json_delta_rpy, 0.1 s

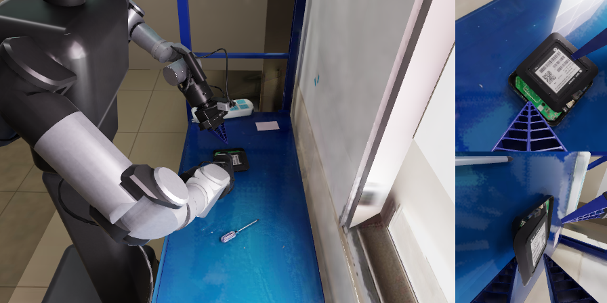R 329 136 32, 12 84 -53, -9 54 84, 35. L 312 246 45, 53 -38 -76, -58 -81 0, 0. Camera 337 -682 786, -2 76 -65, 100 2 0

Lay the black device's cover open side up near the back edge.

{"right": {"position": {"x": -0.1, "y": 1.7, "z": 8.1}}, "left": {"position": {"x": -0.1, "y": 4.1, "z": 3.7}}}
